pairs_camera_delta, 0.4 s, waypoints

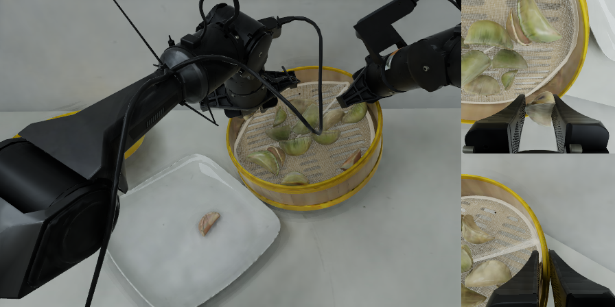R 220 -117 648, -8 -4 100, 85 -52 5, 9. L 33 -77 635, 12 22 97, -97 24 6, 28. Camera 531, -2 -70 -72

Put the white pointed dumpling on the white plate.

R: grip=-9 | L: position x=+4 y=-27 z=-21 rotation rx=+3.8 ry=+1.9 rz=-1.0 grip=-4
